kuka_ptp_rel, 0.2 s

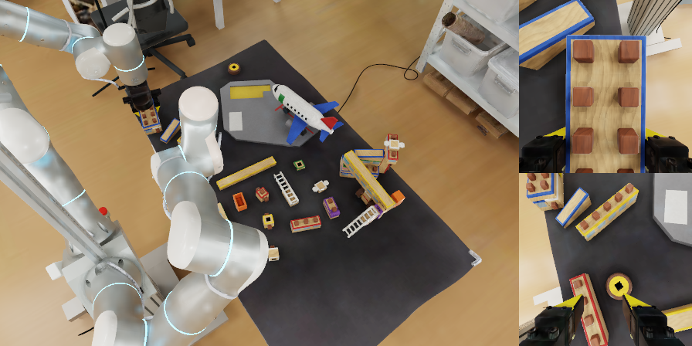R joints 41 -52 1 118 -37 50 10, 423 101 102, -1 22 -98, 93 -35 -9, 46. L joints 5 -2 21 124 58 41 93, 383 449 25, 1 0 -100, -97 26 -1, 63. Camera 181 -611 1260, 28 41 -87, 83 -56 0

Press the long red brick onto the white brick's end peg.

R: PTP_REL {A1 2.70, A2 -5.87, A3 2.79, A4 -5.60, A5 -0.54, A6 -10.64, A7 -8.94}
R: GRIP(47.0)
L: GRIP(22.8)
